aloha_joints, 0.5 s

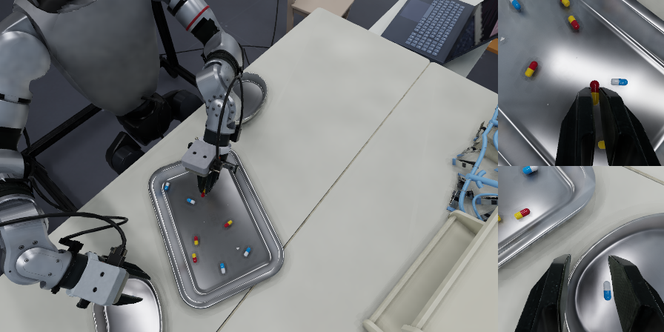R joints -31 -55 0 13 19 54 46, 348 -276 57, 62 29 -73, 42 -91 0, 30. L joints -59 15 -40 4 -16 65 -37, 305 -74 53, 21 -65 -73, -96 -29 -1, 6. Camera 503 -177 563, -28 35 -89, 77 64 1
[-1.033, 0.261, -0.692, 0.066, -0.286, 1.132, -0.642, 0.08, -0.542, -0.963, 0.003, 0.229, 0.327, 0.935, 0.809, 0.36]

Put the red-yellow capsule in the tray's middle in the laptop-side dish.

[-0.827, 0.555, -0.603, -0.331, -0.347, 1.199, -0.709, 0.04, -0.664, -0.776, 0.020, 0.100, 0.322, 1.194, 0.575, 0.37]
